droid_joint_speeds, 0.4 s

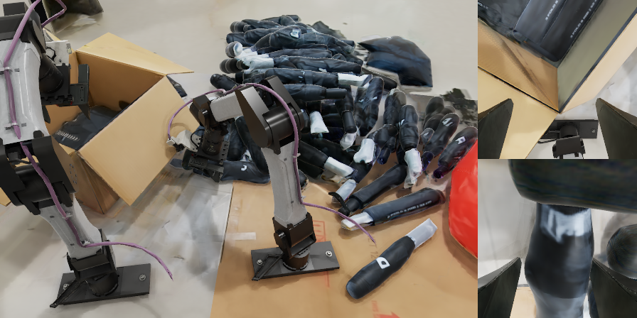R joints 27 111 72 -40 -8 -47, 329 -67 17, 11 21 -97, 96 -27 5, 71. L joints 12 85 111 -88 6 10, 271 273 312, 48 -1 -88, 0 -100 2, 87. Camera -421 -35 802, 71 -9 -70, -13 -99 0

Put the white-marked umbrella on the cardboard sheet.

[0.00, -0.02, -0.03, 0.02, 0.00, -0.01, 0.86, 0.00, 0.00, 0.00, 0.00, 0.00, 0.00, 0.00]
